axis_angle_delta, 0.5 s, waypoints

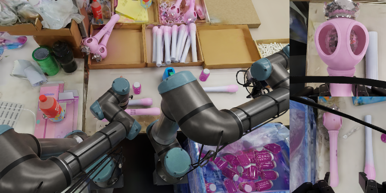R 318 -563 249, -1 8 -100, 100 -1 -1, 59. L 296 87 88, 0 8 -100, 100 2 0, 41. Camera -120 12 1146, 43 -5 -90, -6 -100 3

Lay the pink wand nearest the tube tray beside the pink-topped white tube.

right position: 0.0 0.0 0.0; gripper: 5.8
left position: -0.7 0.5 -1.2; rotation: 0.27 0.22 -0.94 1.3; gripper: 0.0
